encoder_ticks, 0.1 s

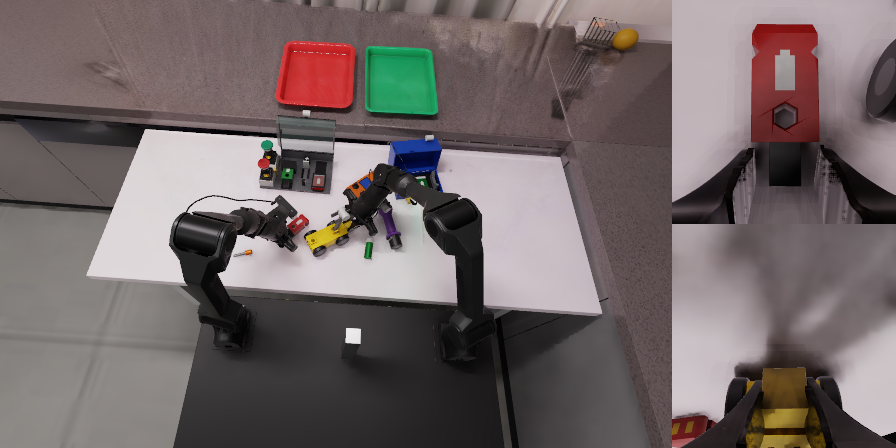R joints 29 127 -85 32 59 71, 309 1 32, -24 41 -88, -86 -51 0, 22. L joints -12 98 -32 -70 16 97, 279 188 17, 31 -28 -91, -68 -74 -1, 35. Camera -179 37 995, 46 0 -89, 5 -100 2
2373,3488,1078,2415,2724,2853,22,1915,3159,1687,1254,2229,3153,35

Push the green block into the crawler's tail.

2373,3488,1078,2415,2724,2853,0,1917,3151,1686,1279,2234,3128,36
